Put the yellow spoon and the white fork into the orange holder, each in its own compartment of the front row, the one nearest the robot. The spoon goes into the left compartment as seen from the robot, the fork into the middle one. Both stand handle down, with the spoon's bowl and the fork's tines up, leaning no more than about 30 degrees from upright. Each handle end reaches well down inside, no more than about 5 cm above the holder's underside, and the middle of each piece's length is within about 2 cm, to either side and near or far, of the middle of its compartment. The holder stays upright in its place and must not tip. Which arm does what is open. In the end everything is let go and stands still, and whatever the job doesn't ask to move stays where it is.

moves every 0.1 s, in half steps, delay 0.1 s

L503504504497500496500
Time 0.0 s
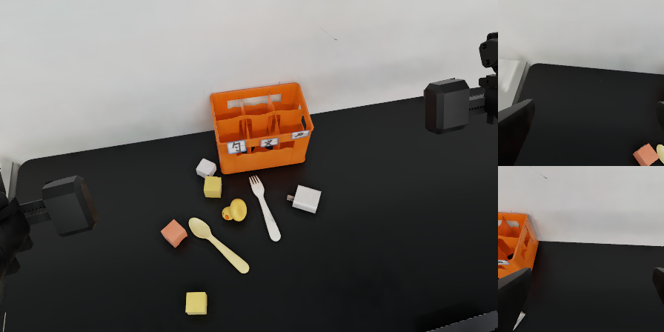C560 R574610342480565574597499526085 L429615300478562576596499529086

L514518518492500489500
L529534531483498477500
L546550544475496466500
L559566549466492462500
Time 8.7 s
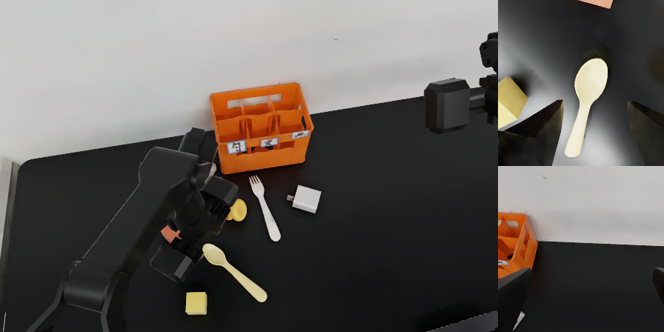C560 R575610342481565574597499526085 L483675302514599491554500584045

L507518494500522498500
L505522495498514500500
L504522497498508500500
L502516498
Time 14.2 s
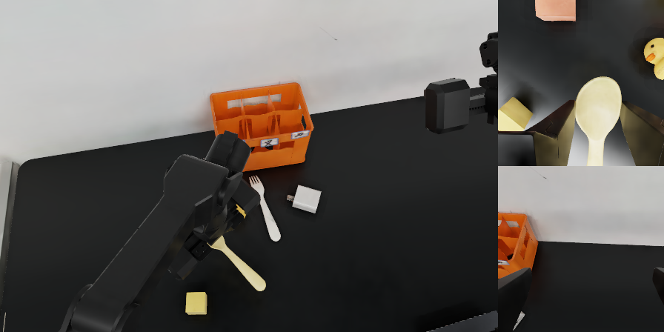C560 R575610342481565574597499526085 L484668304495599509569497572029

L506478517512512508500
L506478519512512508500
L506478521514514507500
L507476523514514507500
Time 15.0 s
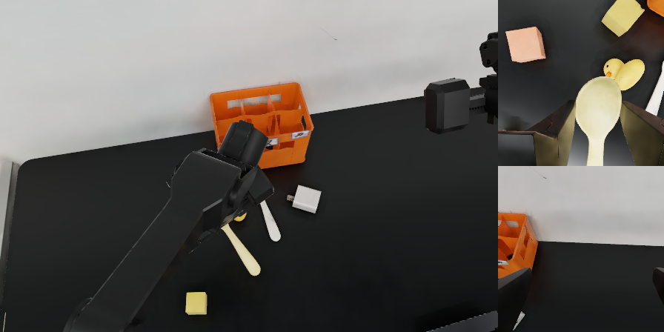C560 R575610342481565574597499526085 L486661311489596526581493559029

L506478519511514506500
L506480519511514506500
L506476521516514507500
L506478521516514507500
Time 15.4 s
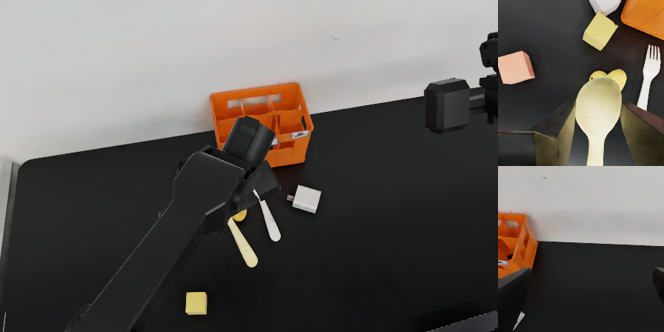C560 R575610342481565574597499526085 L488657315488593536586492550029

L506480519511514506500
L508480519511514506500
L506478521514514507500
L506478521514514507500
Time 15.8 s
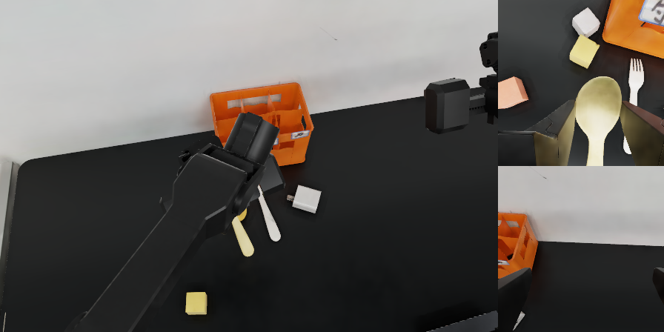C560 R575610342481565574597499526085 L489652320488588546592492539029

L506480517511514506500
L506478519513514505500
L506478521514514507500
L506480521514514507500
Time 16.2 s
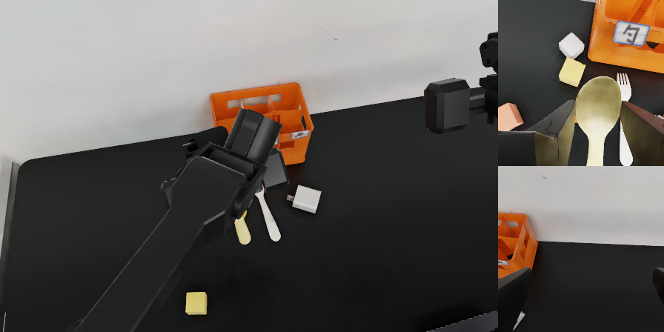C560 R575610342481565574597499526085 L490648324489583555595493529029

L506478517512512508500
L508478517512514508500
L508478519513514505500
L506478521513516505500
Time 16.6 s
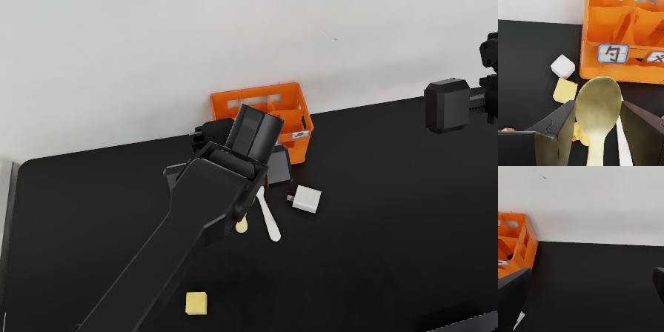C560 R575610342481565574597499526085 L491645327490578562598496521029

L506482519511512506500
L506482519512512508500
L508478519514514507500
L506478519514514507500
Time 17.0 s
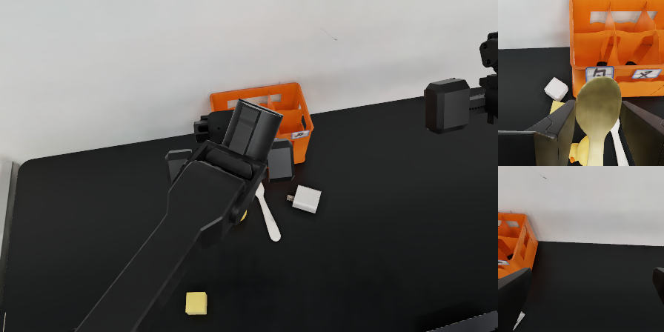C560 R575610342481565574597499526085 L493640332494571570599499510029

L506480519511514506500
L502490512505506503500
L503496504
hold
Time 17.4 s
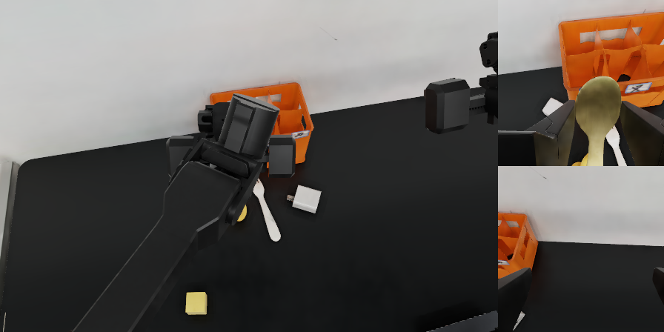C560 R575610342481565574597499526085 L493638334496567574600501504029

hold
hold
L498492511502500500500
L498486519504500499500
L497482525
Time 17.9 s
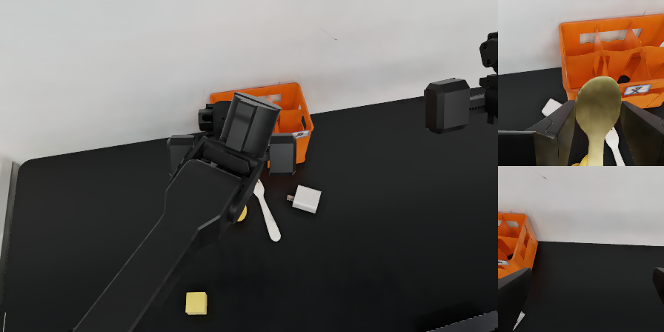C560 R575610342481565574597499526085 L493636336496566575600501505029

L499484525504500499500
L501482524505500497500
L499486525
L497484525504500499500
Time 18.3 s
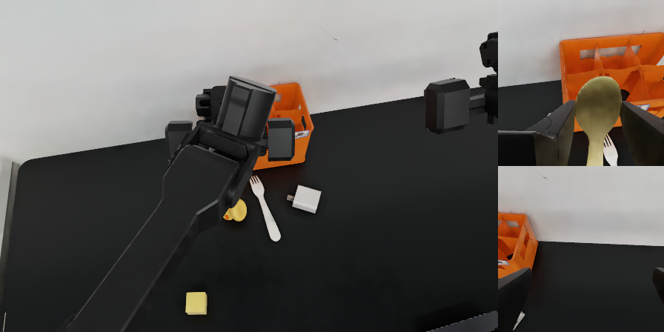C560 R575610342481565574597499526085 L493633341497564576600499505029

L498488519
L498486519504502499500
L499484523506502499500
L495484526
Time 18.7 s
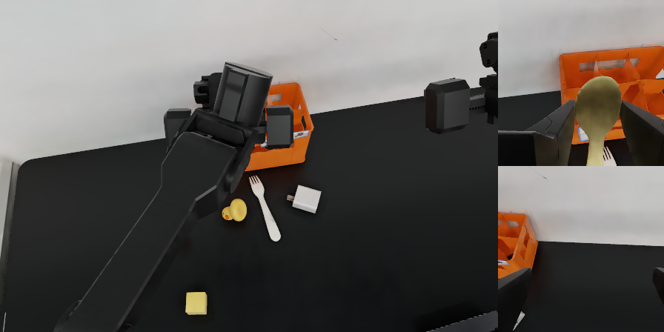C560 R575610342481565574597499526085 L492631346497562578600499505029

L497484527504500499500
L499482527506500499500
L499484525506500499500
L497484525506500499500
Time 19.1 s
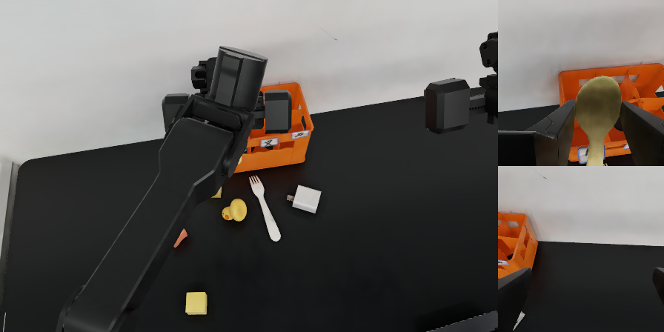C560 R575610342481565574597499526085 L492628351498560580600498505029

L497488527506500499500
L499488527506500499500
L500486529508500500500
L497488527508500500500
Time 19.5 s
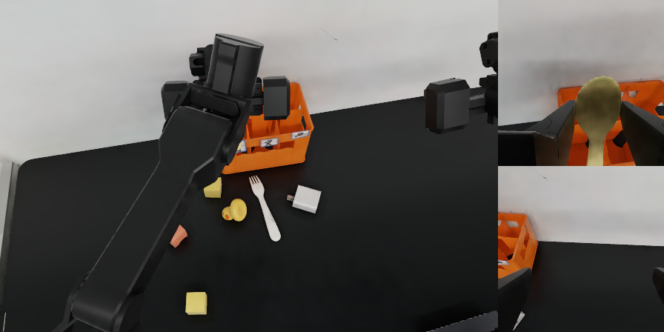C560 R575610342481565574597499526085 L491626356498557582600497505029

L497488527508500500500
L497490523506500501500
L501500522511502502500
L501506524515502503500
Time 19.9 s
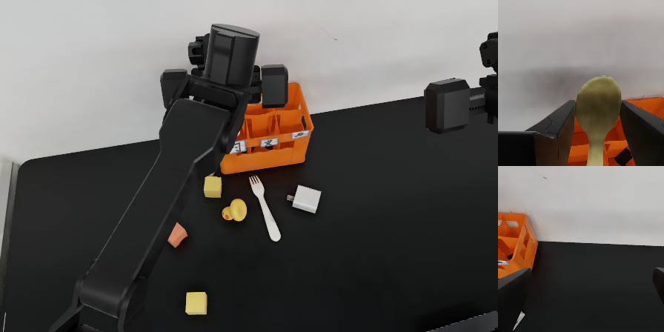C560 R575610342481565574597499526085 L491624361497552585600497505029

L499510523513500502500
L502514510511500502500
L502524500509500502500
L501530496509500502500
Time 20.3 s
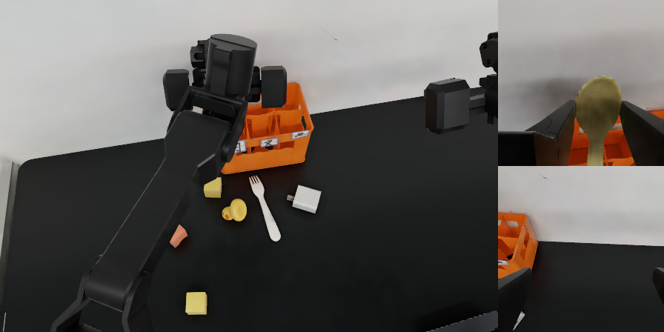C560 R575610342481565574597499526085 L491627364497545589600498504029

L503524495506500501500
L503524495
L501524494
L501528494
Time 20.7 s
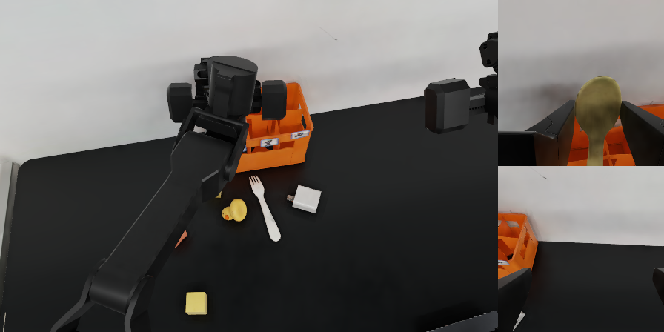C560 R575610342481565574597499526085 L491632363497541591600499504029

L501528494
L503524493502500502500
L503524495500502500500
L502526498
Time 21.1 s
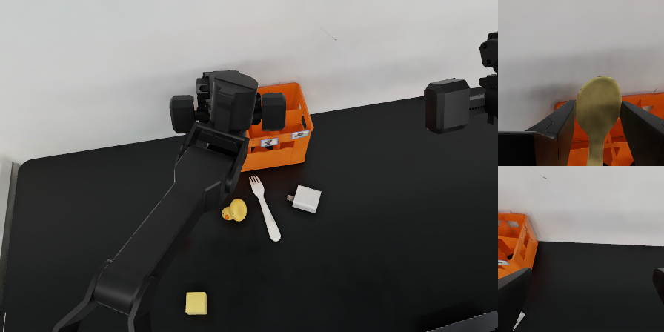C560 R575610342481565574597499526085 L491637362497541591600499504029

L502528498498500498500
L500530498496500501500
L500526498
L498522498498500500500
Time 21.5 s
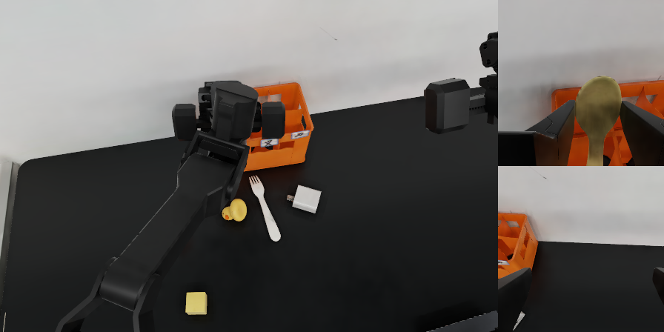C560 R575610342481565574597499526085 L491644361497543590600499504029

L500522500498500498500
L502520500
L500520500496500499500
L500516498
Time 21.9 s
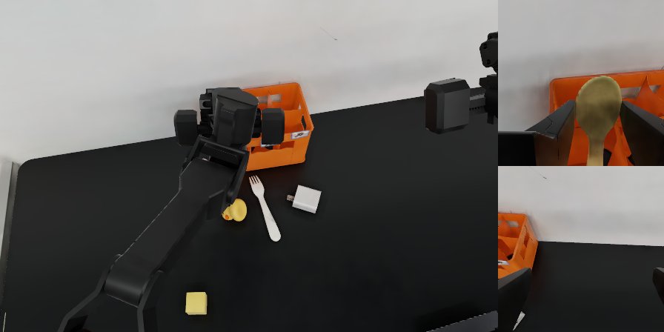C560 R575610342481565574597499526085 L491647361497544590600499504029

L500514498
L502516498
L502510500
L500510500
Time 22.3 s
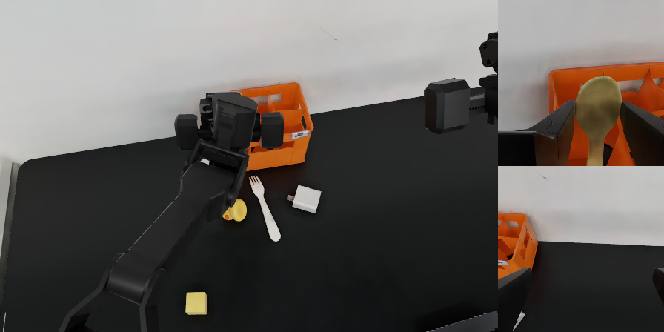C560 R575610342481565574597499526085 L491650361497545589600499504029

L500508500
L500510500
L502510500498500500500
L500510498
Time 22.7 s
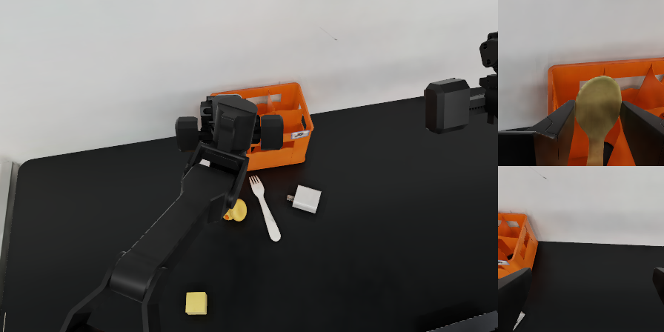C560 R575610342481565574597499526085 L491652361497545589600499504029

L500508500
L502508500
L500510500
L502510498
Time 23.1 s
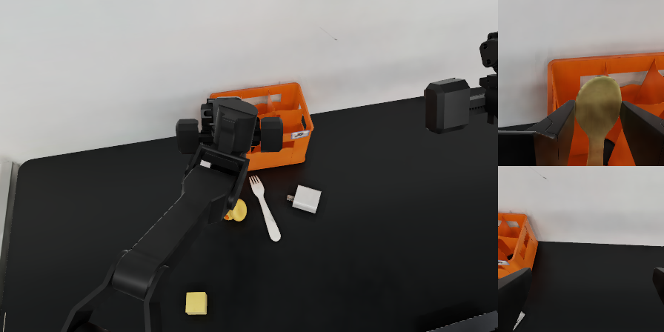C560 R575609342481565574597499526085 L491653361497546589600499504029

L502510500
L500512498
L500506500
hold
